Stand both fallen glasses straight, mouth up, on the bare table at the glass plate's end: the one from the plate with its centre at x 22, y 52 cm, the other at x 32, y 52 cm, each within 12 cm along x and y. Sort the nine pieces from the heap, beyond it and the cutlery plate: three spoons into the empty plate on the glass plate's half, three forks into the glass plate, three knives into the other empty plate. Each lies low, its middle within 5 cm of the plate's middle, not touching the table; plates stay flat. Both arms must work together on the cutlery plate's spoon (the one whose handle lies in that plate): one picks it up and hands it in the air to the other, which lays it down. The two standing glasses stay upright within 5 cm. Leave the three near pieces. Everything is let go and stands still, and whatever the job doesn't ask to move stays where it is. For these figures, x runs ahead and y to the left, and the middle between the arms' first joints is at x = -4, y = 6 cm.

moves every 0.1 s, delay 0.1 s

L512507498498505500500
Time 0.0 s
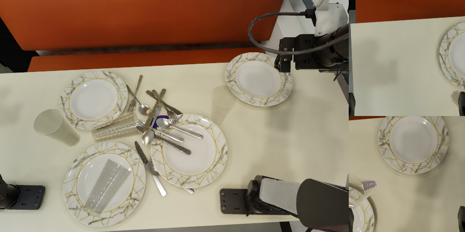C563 R568596333501589545600499498098 L360595340501588547600499500098

L524513496495509500500
L534520493493514501500
L537521492493515501500
L534519491493514501500
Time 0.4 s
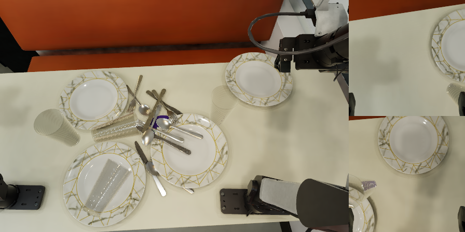C563 R568596333501589545600499498098 L367600339505591542599499489098

L534517491494514502500
L535519490494514502500
L533519491494513502500
L533520492494513502500
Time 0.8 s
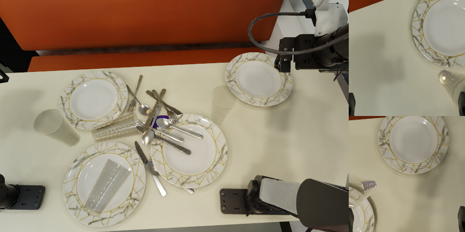C563 R568596333501589545600499498098 L380606336510594533596499471098

L535520493494513503500
L533521495493512503500
L533522496493512503500
L534523495493512503500
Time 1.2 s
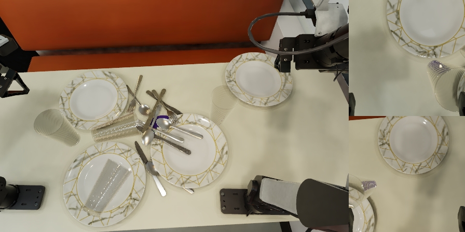C563 R568596333501589545600499498098 L391612333512596524590500455098

L533522495494512503500
L534522495494512504500
L535523494494513505500
L534522494495512504500
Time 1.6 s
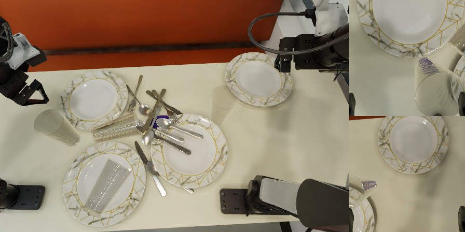C563 R568596333501589545600499498098 L403619331511598515581499441098

L534522495495512505500
L534522494495512505500
L533521495495512505500
L535518497497513504500
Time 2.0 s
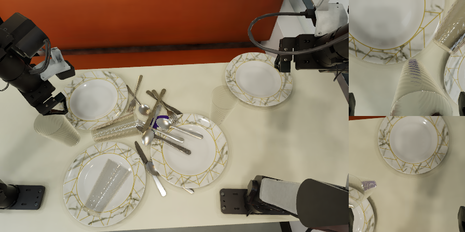C563 R568596333501589545600499498098 L415628327506600504569499428098

L538515498498514504500
L538513499499514503500
L538514499499514504500
L539515499499515504500
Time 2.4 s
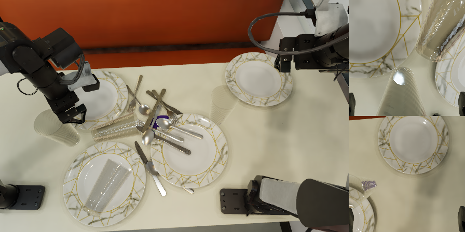C563 R568596333501589545600499498098 L426635325500600498558499419098

L538514499499515504500
L536515497498515505500
L533513498499514504500
L530511497499513504500
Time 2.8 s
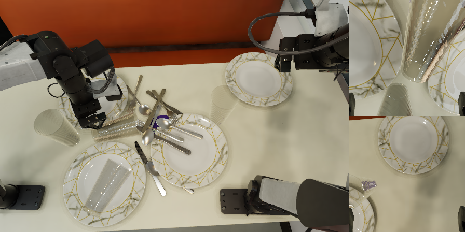C563 R568596333501589545600499498098 L438641324493600496545499411098

L525509498499512503500
L518505500500508501500
L515504500501507501500
L514503500501506501500
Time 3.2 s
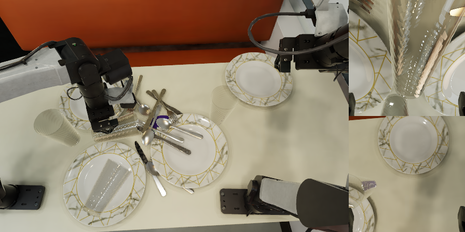C563 R568596333501589545600499498098 L443644323490599495538499407098

L515504499500506502500
L514505499500506502500
L513505499500506501500
L512503499500505501500
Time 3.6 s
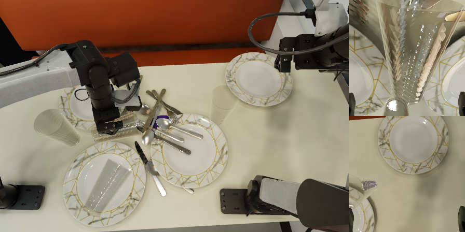C563 R568596333501589545600499498098 L446646322487599495533500406098

L512503499500505501500
L512503499500505501500
L509502499500504500500
L506501500501503500500
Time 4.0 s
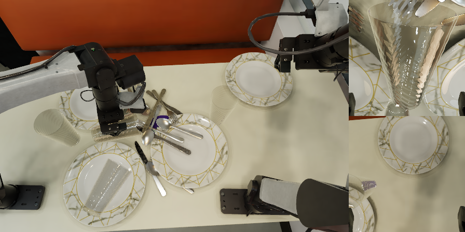C563 R568596333501589545600499498098 L448647322486599495530499405098

L505500500
L505500500
L505500500
L505500500
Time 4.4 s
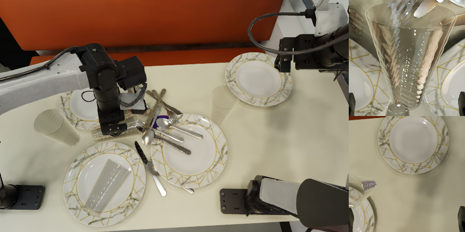C563 R568596333501589545600499498098 L449647322485599495529500404098

L503500501
hold
hold
hold
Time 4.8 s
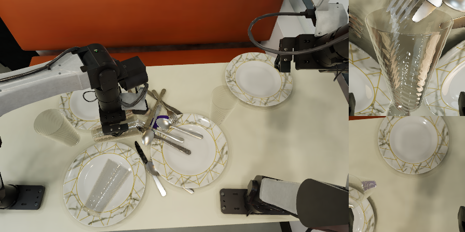C563 R568596333501589545600499498098 L450647322486599496528500404098

hold
L500511499499501502500
L500522498498502504500
L498531497497502506500
L496535496497501507500
L493535496497500508500
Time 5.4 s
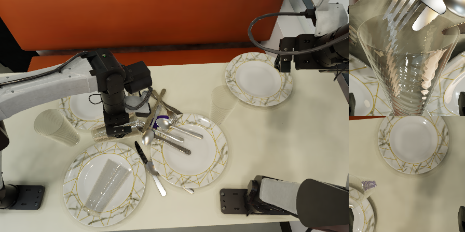C563 R568596333501589545600499498098 L451652322483598495526500404098

L493534496497500508500
L493524496498500506500
L493515496499499504500
L494507496
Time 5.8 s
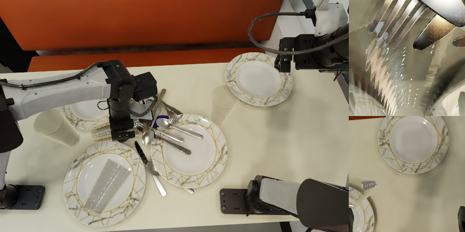C563 R568596333501589545600499498098 L450661322477597494525500403098

L494505496
L494505496
L494504496
L496502498499499501460
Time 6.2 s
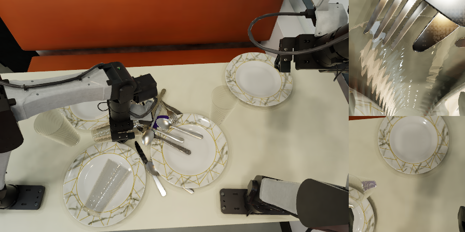C563 R568596333501589545600499498098 L450662321476597493525500403098

L498500499500499500460
L499499499500499500479
L499499500500499500482
L499499499500499500482
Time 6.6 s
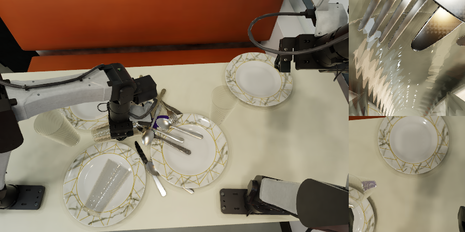C563 R568596333501589545600499498098 L449662321475597493525499403074

L499499500500499500482
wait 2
L491493497
L483487495
L482470496
L487452498
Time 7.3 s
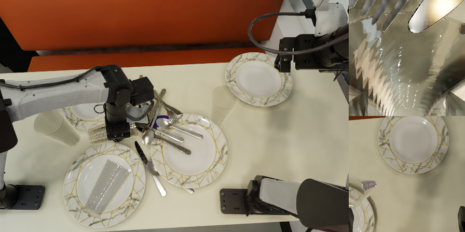C563 R568596333501589545600499498098 L446662319473596493526500403074

L494443502502501496490
L502442507504501493490
L506458510504501492490
L506473509503501493490
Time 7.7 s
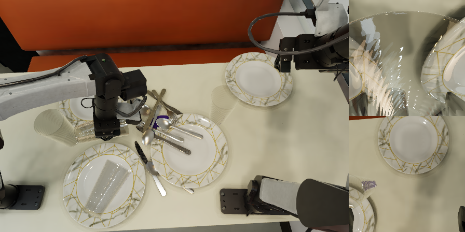C563 R568596333501589545600499498098 L442649317471595491526499403074

L504483508502501495490
L503485507502501496490
L504486507502501495490
L504486507502501495490
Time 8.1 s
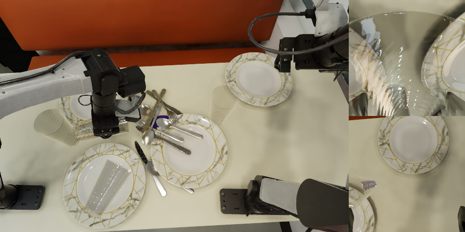C563 R568596333501589545600499498098 L442647317472596492526499404074

L503488506502501496490
L502490503501502497490
L502493501
L501497500
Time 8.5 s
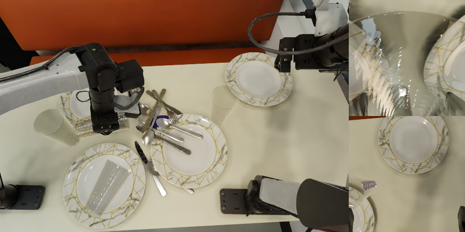C563 R568596333501589545600499498098 L443644319476597494526500403074

hold
hold
hold
R488505498498495500500 L501497510501497496490
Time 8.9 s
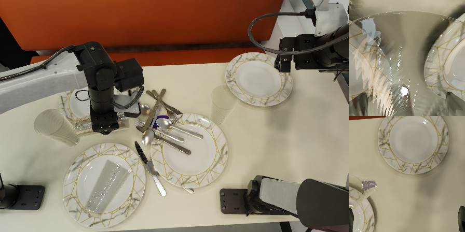C563 R568596333501589545600499498098 L443644319476597494525500403074

R477510495497490500500 L502494521503495491490
R466515492495485500500 L502490532505493486490
R460515490495483499500 L501488536505492484490
R465510490497484499500 L499489529504494487490
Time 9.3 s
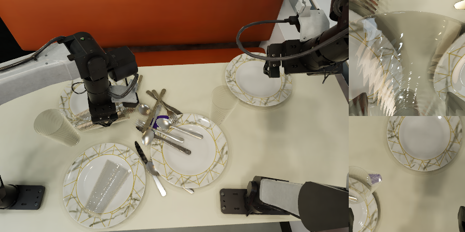C563 R561600332496592540600500508098 L443642327485599496531501405074

R466511489497485499500 L495492527504494487490
R465513488497484499500 L492493527504494486490
R467512489498485499500 L488496521503495488490
R467512490498485498500 L480499518502495488490
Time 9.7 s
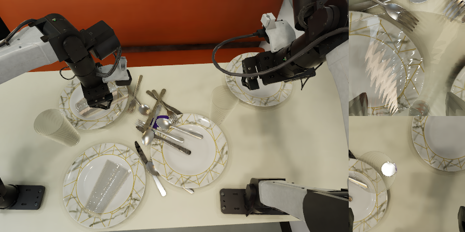C563 R549605330490594533597501526098 L441637339502600504540502408074

R465512491498484498500 L477503516502495488490
R468512491498485498500 L477504513501495489490
R472512492498487498477 L473503512503495488490
R473513492498487498477 L471503511504495487490
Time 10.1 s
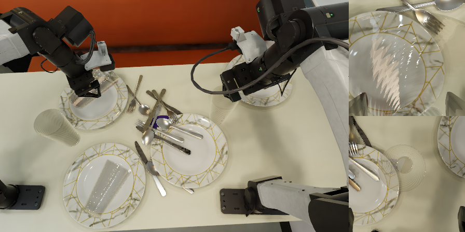C563 R537610326486595527590501543092 L433634347516598512548502412074

R478512493498490499489 L474504506502496489490
R477514494498489498476 L472504505503496489490
R474517494497488498476 L471506504504495487490
R477516494497489498489 L474507501502496489490
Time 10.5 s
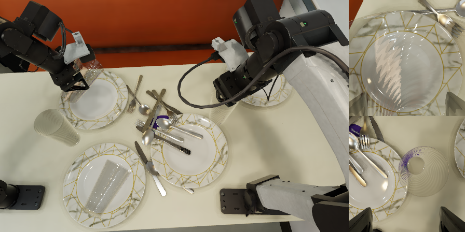C563 R530613324484596524584500554058 L423632352528593522555503417074

R475520495497488497481 L474505501503496489490
R471524495497486497481 L474506502505496487490
R472525494496485496491 L474507500504497488490
R473528494496484496494 L472506499504496488490
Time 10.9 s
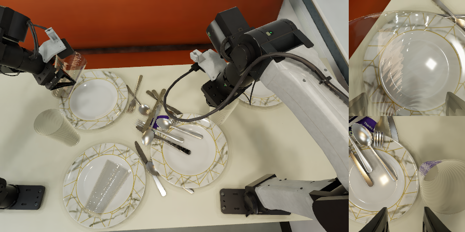C563 R520621322484597517574501567033 L409631356538586535564503423074

R472530496497483496494 L473506501505497487490
R475529495497484496500 L475507500504497488490
R477533495496484495500 L475509500505497488490
R478535496497483496500 L474510501506497487490
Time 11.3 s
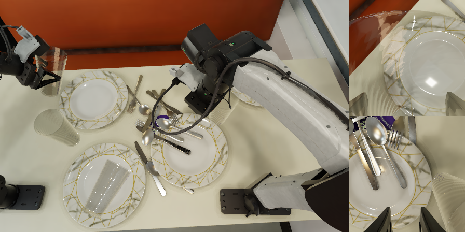C563 R511630322485598511563501578028 L398629359544577546570503429074

R480534496497483496500 L476511500505498488490
R484536496497482495500 L476513499506498487490
R484538498497481495500 L476514500507498487490
R487537498497482495500 L477515499506498487490
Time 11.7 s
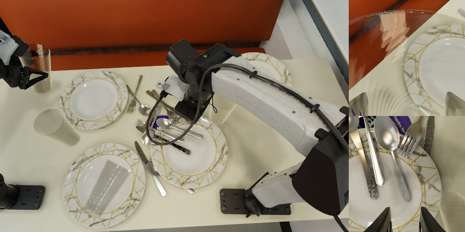C563 R505641322487599507549500587028 L385630362547566559576504436074

R490535497497483495500 L476517499507498487490
R492532498498484495500 L474518499508498486490
R494527498499486496500 L478519497506498487490
R497518497499490497500 L479523496506498487490
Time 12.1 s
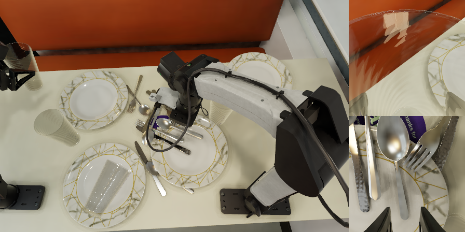C563 R503651323491600503537501593028 L374631364547553570581506442074

R499509496499494498500 L479527497505498486490
R498504497500496499500 L479531496502498485490
R498504497 L487536495499499485490
R498504497 L494536494498500487490
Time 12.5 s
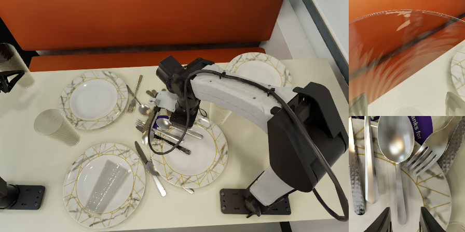C563 R503653322492600502532501595028 L363633366545539580585509448074

R498504497 L499536493497501488490
R498503498 L500534492496501489490
R499502499 L503528492495501490490
L505527492494502491490
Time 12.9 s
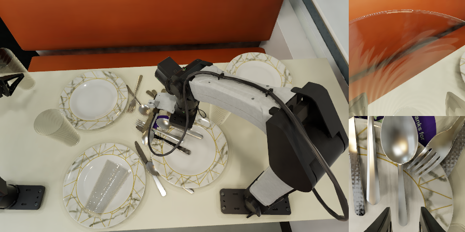C563 R502654322492600502531501595028 L360639367546533583586507450074

L507526493494502493490
L507528493494502493490
L507528493494502494490
L507528492494502494490
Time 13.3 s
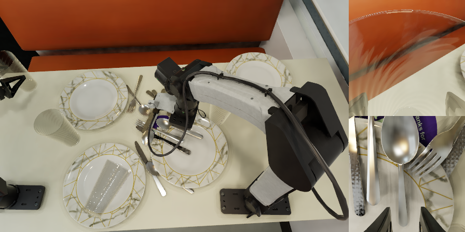C563 R502654322493600502530501595028 L360641367546532582586505449074

L507527492494501494490
L507524492495501494490
L507522492494501494490
L507520492494501494490
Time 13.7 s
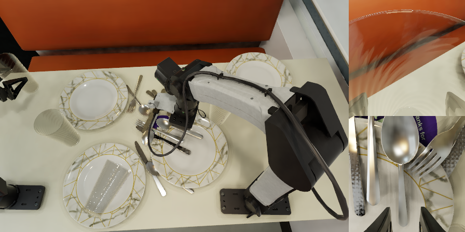C563 R502654322493600502530501595028 L360644367547532583586505449074

L506519493494501494490
L507519493494501494490
L507519493494502494490
L506515494495501495490
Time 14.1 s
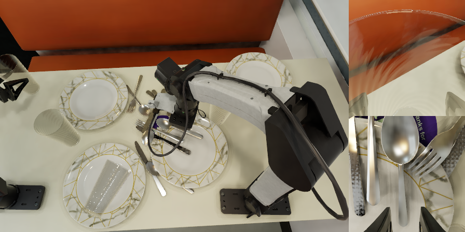C563 R502654322493600502530501595028 L360647366547533581586501449074

L504508496498501497490
L502503498
L501502499
hold
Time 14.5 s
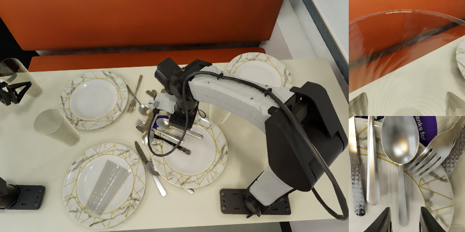C563 R502654322493600502530501595028 L361648365549533581586499448074

hold
hold
R499512498 L499501500499500500526
R498524495500501501500 L498501500499499500526
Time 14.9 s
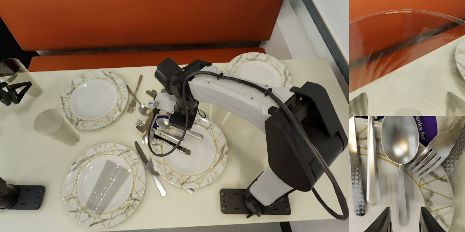C563 R502654322492600502530500595028 L361648365549533580586499448078

R501533493 L498500500500499501517
R503534493498502499500 L498499501
R502521496498502499500 L491495488
R502509496 L484490476500500501500
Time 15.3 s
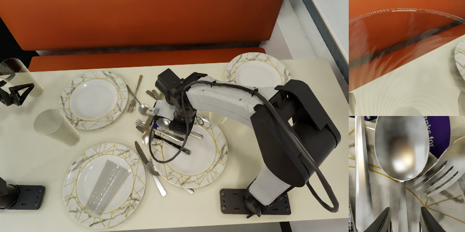C563 R501664321492600503530500595028 L361649364549534580586497448098

R500501498 L486487479
L492477478506502507500
L497478470503503508500
L495478466503502509500
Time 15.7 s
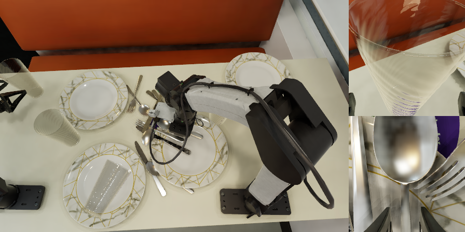C563 R502666321492600502530501595028 L357648355549538579587489451098

L502479467503503513500
L511486466499504514500
L516489464497504515500
L507492478500503515500
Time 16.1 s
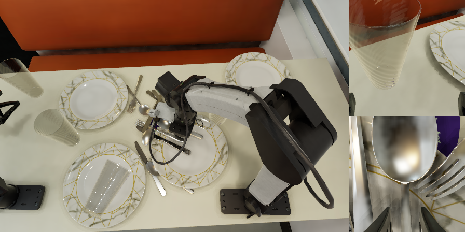C563 R502666320492600502531501595028 L360644342549545575586487451098

L506496478499502516500
L511499472495501514500
L515498466493500515500
L508497478497501514500
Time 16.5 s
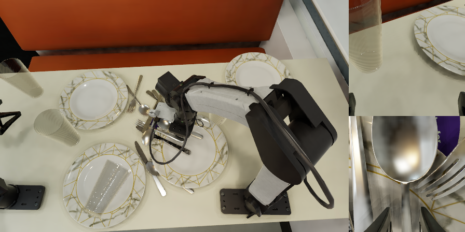C563 R502666320493600502531501595028 L365643332546554570586490450098

L509500478495501513500
L516502473492501511500
L521500468491501513500
L512499479494500511500
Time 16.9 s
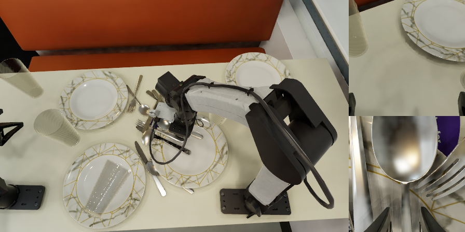C563 R502666320493600502531501595028 L372642321542564565586495450098

L513501479493499510500
L518502475490498509500
L523499470489497510500
L510498480492495509500
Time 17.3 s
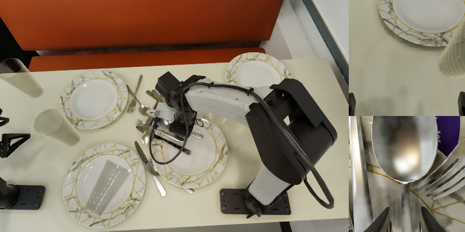C563 R502666320493600502531501595028 L379642314540571558584497446098

L508496483492491508500
L513493482492491509500
L520488479492491510500
L506487491496486508500
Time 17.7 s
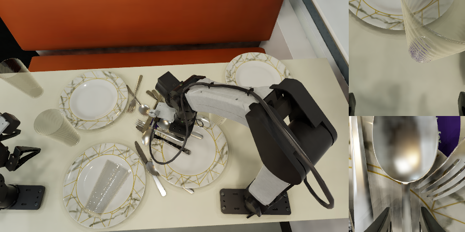C563 R502666320492600501531501595028 L390644304538581544579496439098

L504486496497481507500
L510486494495482508500
L521485490494485508500
L512484500499483505500
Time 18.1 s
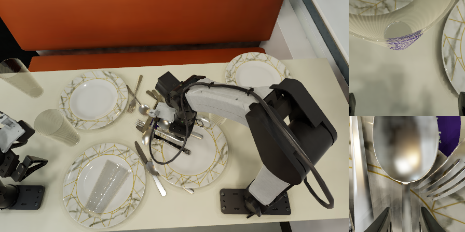C563 R502666320492600501531501595028 L397644296529590533579497439098

L516483502500483503500
L523481497498487503500
L533481492495491504500
L524484496498492502500
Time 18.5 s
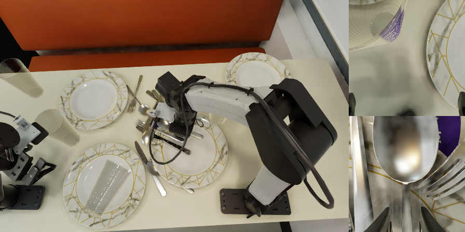C563 R502666320492600501531501595028 L405642291517595525584500446098

L526485495498493501500
L531486492496494502500
L540484488494496502500
L529488491495497501500
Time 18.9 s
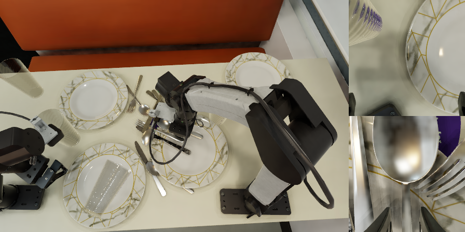C563 R502666320492600501531501595028 L413641288510598520586501449098

L529491490494497501500
L534489488493498501500
L543492485491499503500
L531493489494499501500
